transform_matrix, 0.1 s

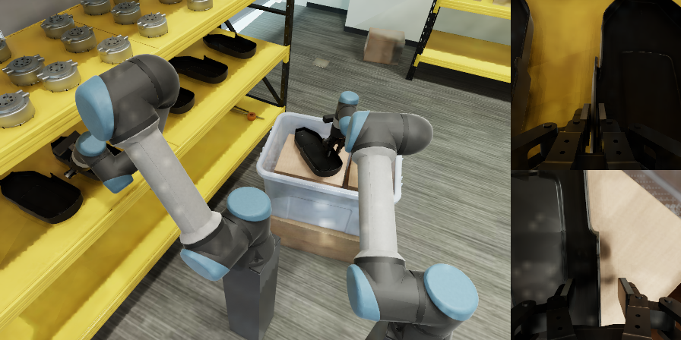R 695 204 -166, -6 5 -100, 74 -67 -7, 40. L -37 920 43, 6 64 -76, 100 -1 8, 6. Camera -500 -37 952, 60 32 -73, 47 -88 0
right matrix: 0.673 0.738 -0.055 0.695 0.740 -0.671 0.046 0.204 -0.003 -0.072 -0.997 -0.166; gripper: 0.040
left matrix: -0.045 0.997 0.064 -0.037 0.764 -0.007 0.645 0.920 0.643 0.078 -0.762 0.043; gripper: 0.006

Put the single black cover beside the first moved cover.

right matrix: 0.673 0.738 -0.054 0.696 0.740 -0.671 0.047 0.204 -0.002 -0.071 -0.997 -0.171
left matrix: -0.048 0.997 0.064 -0.038 0.764 -0.005 0.645 0.921 0.643 0.080 -0.761 0.038; gripper: 0.000
